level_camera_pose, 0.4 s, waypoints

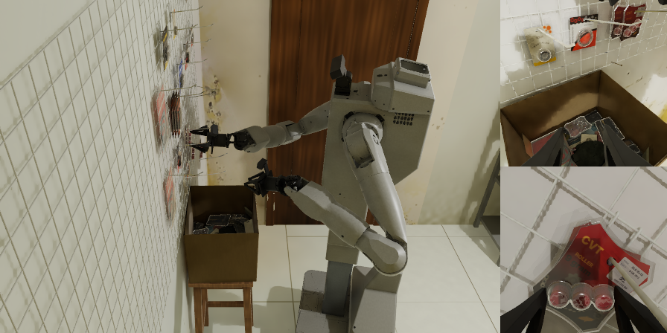R -245 997 1667, -99 -11 -7, 0 -54 84, 57. L -6 1108 1505, -84 28 47, 50 1 87, 32. Base. Camera 2355, 0 56 83, 100 0 0
R439749667401489493500446584057 L499777626416528547550501587032 B500500500

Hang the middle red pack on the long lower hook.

R439749667401489493500446584043 L499777626416528547549501587032
